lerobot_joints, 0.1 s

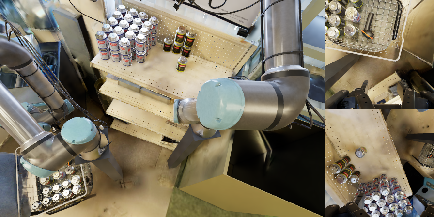R joints 78 -116 92 -78 -75 -41, 363 -175 484, 25 22 -94, -51 86 6, 88. L joints 122 -30 134 -189 -101 102, 259 564 -262, 4 -20 -98, 94 35 -3, 60. Camera -298 107 876, 45 -20 -87, -22 -97 11
{"right_j1.pos": 78.4, "right_j2.pos": -115.6, "right_j3.pos": 91.7, "right_j4.pos": -78.5, "right_j5.pos": -74.9, "right_j6.pos": -40.6, "right_grip.pos": 100, "left_j1.pos": 122.0, "left_j2.pos": -30.3, "left_j3.pos": 133.6, "left_j4.pos": -188.8, "left_j5.pos": -101.1, "left_j6.pos": 101.9, "left_grip.pos": 69}

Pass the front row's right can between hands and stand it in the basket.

{"right_j1.pos": 78.4, "right_j2.pos": -115.6, "right_j3.pos": 91.7, "right_j4.pos": -78.5, "right_j5.pos": -74.9, "right_j6.pos": -40.6, "right_grip.pos": 100, "left_j1.pos": 112.3, "left_j2.pos": -42.0, "left_j3.pos": 140.5, "left_j4.pos": -186.6, "left_j5.pos": -99.6, "left_j6.pos": 87.9, "left_grip.pos": 68}
